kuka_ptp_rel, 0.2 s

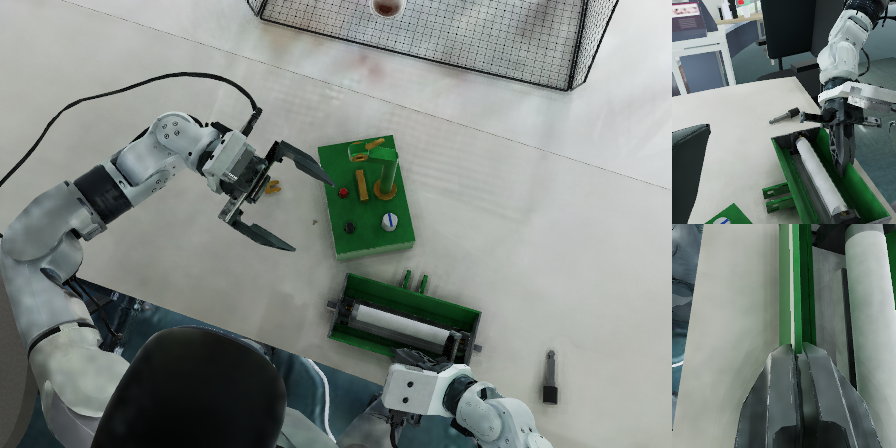R joints 6 -84 30 -22 12 -21 23, 170 -130 33, 25 71 -65, 92 4 39, 3. L joints -66 60 -59 11 -76 -12 -72, 266 22 216, -22 -98 1, -97 22 -10, 80. Camera 83 -81 889, 26 10 -96, 33 -95 -1

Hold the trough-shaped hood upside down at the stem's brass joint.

R: PTP_REL {A1 2.43, A2 -4.56, A3 -2.29, A4 -1.23, A5 3.50, A6 -2.39, A7 -1.27}
R: GRIP(0.0)
L: PTP_REL {A1 0.02, A2 -0.12, A3 0.05, A4 0.12, A5 -0.05, A6 -0.07, A7 -0.07}
L: GRIP(82.4)
